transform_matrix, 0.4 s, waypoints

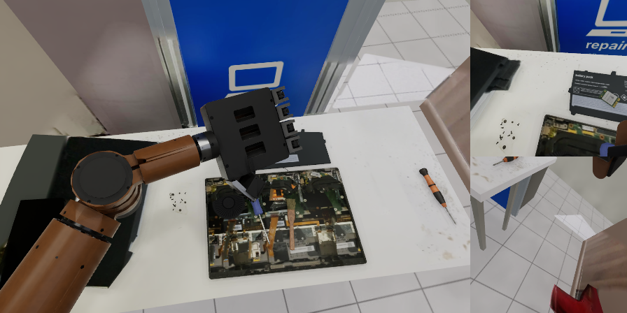R 342 -554 165, 77 0 -63, 0 100 0, 150, tips -94 -46 167, -184 -207 115, -161 -231 111, -38 -91 42, -19 -109 35. L 539 139 93, 27 17 -95, 83 -54 14, 43, tips -94 76 147, -98 117 149, -75 137 149, -37 91 42, -18 109 34. Camera 271 188 587, 47 0 -89, -1 -100 0
right matrix: -0.633 -0.001 0.774 0.342 -0.003 1.000 -0.001 -0.554 -0.774 -0.003 -0.633 0.165; gripper: 0.150; thumb: -0.094 -0.046 0.167; index: -0.184 -0.207 0.115; middle: -0.161 -0.231 0.111; ring: -0.038 -0.091 0.042; little: -0.019 -0.109 0.035
left matrix: 0.485 0.832 0.271 0.539 0.827 -0.536 0.166 0.139 0.284 0.143 -0.948 0.093; gripper: 0.043; thumb: -0.094 0.076 0.147; index: -0.098 0.117 0.149; middle: -0.075 0.137 0.149; ring: -0.037 0.091 0.042; little: -0.018 0.109 0.034

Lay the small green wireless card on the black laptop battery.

done
